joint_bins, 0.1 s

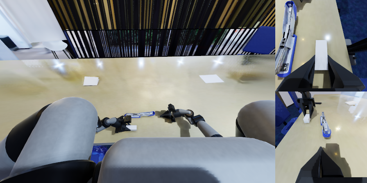R joints 7 31 -7 -78 3 -26 -80, 419 -122 28, 0 92 -39, 100 -1 -1, 0. L joints 1 64 -39 -109 0 -4 -43, 334 121 19, 0 -70 -72, -100 0 0, 31. Torso joints 695. Base. Camera 65 60 672, 69 0 -72, 0 -100 0

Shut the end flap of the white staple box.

124 127 125 134 128 125 129 0 128 128 128 128 128 128 128 57 128 128 128 128
